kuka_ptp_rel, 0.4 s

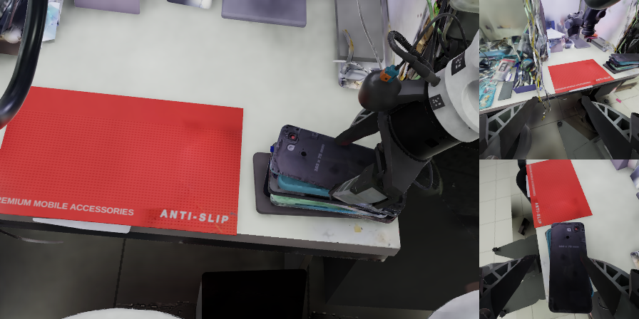R joints -14 -37 -10 -114 66 47 10, 358 -37 90, 12 45 -88, 94 -35 -5, 82. L joints 123 -79 -153 -120 2 29 -83, 255 407 154, 74 -31 -59, -38 -92 1, 82. Camera -6 185 711, 51 -14 -85, -9 -99 12

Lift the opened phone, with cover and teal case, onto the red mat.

R: PTP_REL {A1 7.43, A2 -0.86, A3 -6.82, A4 0.90, A5 1.91, A6 1.44, A7 -0.47}
